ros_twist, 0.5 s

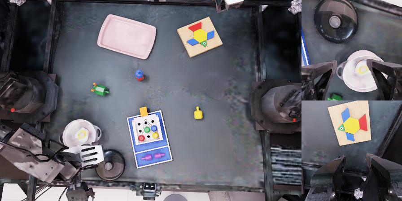R 281 -184 202, 1 0 -100, 96 27 0, 33. L -183 207 92, 1 2 -100, -27 96 1, 56. Camera -104 4 708, 15 1 -99, 4 -100 0

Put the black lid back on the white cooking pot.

right_twist: {linear: {x: 0.000, y: 0.000, z: 0.000}, angular: {x: 0.00, y: 0.00, z: 0.00}}
right_gripper: {position: 0.033}
left_twist: {linear: {x: -0.058, y: -0.057, z: -0.013}, angular: {x: -0.01, y: 0.03, z: 0.00}}
left_gripper: {position: 0.055}
